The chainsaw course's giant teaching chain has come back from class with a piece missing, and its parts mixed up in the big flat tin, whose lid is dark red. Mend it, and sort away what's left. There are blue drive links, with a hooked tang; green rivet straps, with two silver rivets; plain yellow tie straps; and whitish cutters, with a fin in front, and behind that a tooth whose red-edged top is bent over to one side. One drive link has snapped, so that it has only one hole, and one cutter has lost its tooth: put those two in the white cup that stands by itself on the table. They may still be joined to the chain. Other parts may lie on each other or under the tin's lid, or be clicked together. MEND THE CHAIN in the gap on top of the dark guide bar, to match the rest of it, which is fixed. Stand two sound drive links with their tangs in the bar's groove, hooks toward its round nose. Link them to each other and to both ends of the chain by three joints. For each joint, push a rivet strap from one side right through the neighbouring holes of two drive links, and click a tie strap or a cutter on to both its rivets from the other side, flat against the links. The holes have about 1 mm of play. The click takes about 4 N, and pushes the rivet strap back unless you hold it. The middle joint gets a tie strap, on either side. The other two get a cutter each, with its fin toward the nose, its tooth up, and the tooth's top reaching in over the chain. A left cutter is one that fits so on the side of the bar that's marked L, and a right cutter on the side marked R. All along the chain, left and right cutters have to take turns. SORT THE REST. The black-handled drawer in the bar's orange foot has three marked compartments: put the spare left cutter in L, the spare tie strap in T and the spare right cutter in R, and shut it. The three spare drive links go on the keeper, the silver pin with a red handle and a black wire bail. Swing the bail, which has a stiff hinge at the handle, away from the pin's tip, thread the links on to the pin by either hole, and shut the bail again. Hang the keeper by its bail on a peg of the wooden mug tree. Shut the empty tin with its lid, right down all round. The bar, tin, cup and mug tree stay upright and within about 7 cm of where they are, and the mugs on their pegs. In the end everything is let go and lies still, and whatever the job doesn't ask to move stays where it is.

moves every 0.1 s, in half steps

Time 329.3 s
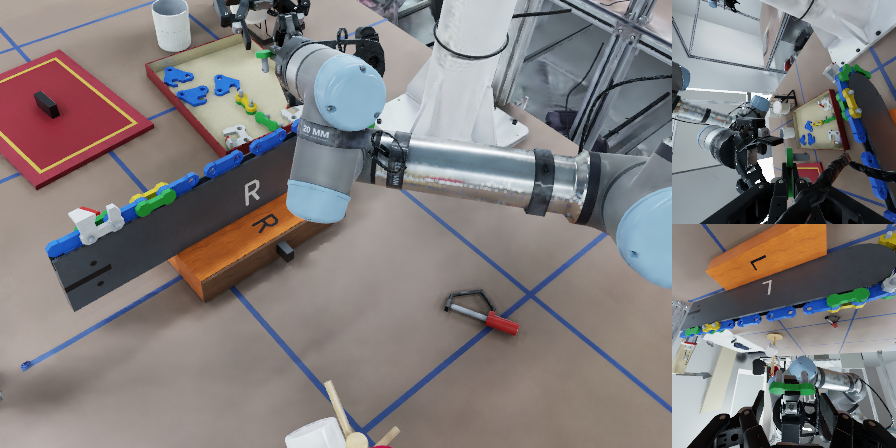C548 R480639458533541415593499536076 L480641458468542585515591461008

R504506493
R504506493
R504504493
R504504493
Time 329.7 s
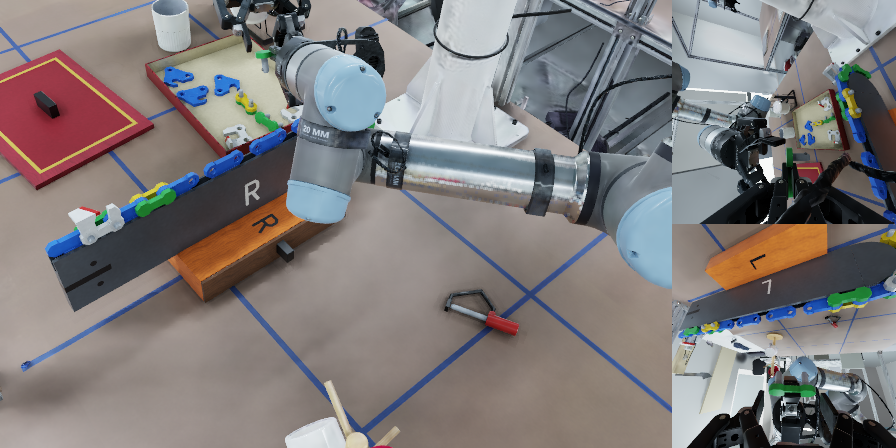C548 R480639457533541415593499536076 L480641458468542585515591461008

R504504493
R502506491
R502506491
R504506493
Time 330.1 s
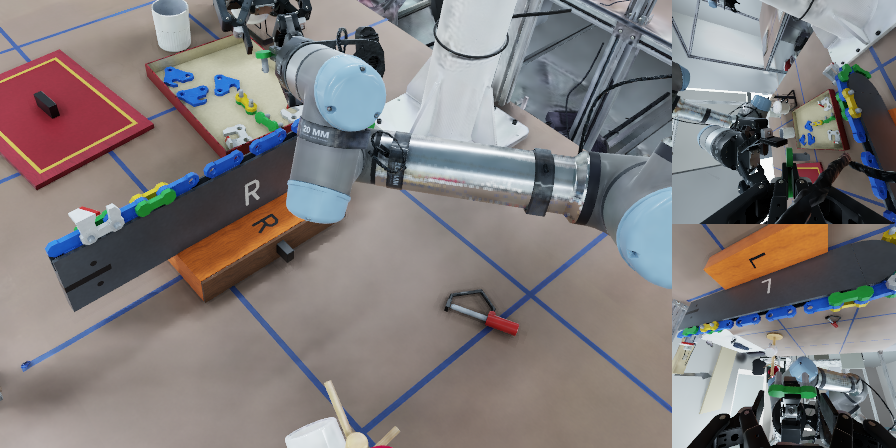C548 R481640456533541415593499536076 L480641458468542585515591461008

R502504494
R503502497
R501502498500500500460
R501502498500500500460
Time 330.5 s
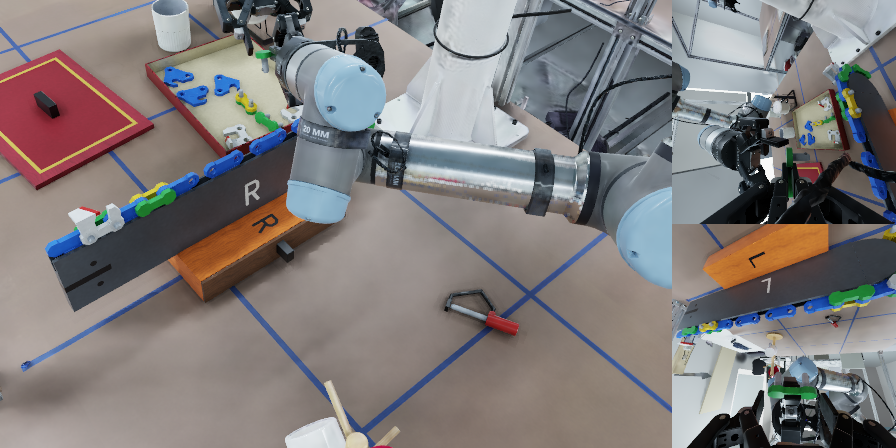C548 R481640456533541415593499536076 L480641458468542585515591461008

R501502498500500500460
hold
R500502500500500500460
R500500500500500500460
